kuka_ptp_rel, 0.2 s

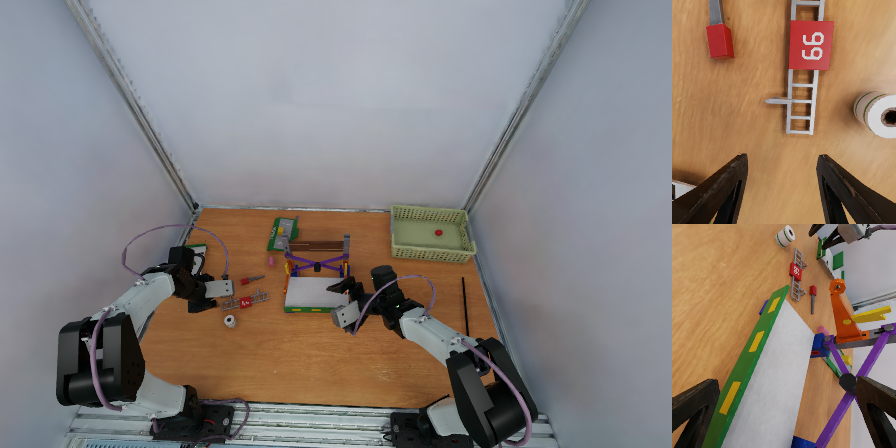R joints 24 86 41 3 -42 -92, 286 -51 121, 22 84 -50, 59 29 75, 91. L joints 11 91 56 -43 11 82, 311 331 63, 22 -15 -96, -94 -31 -17, 48. Camera -51 -64 895, 63 2 -77, 3 -100 0

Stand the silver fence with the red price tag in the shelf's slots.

R: GRIP(92.4)
L: PTP_REL {A1 -0.05, A2 0.11, A3 0.15, A4 -0.19, A5 -0.19, A6 0.05}
L: GRIP(48.0)
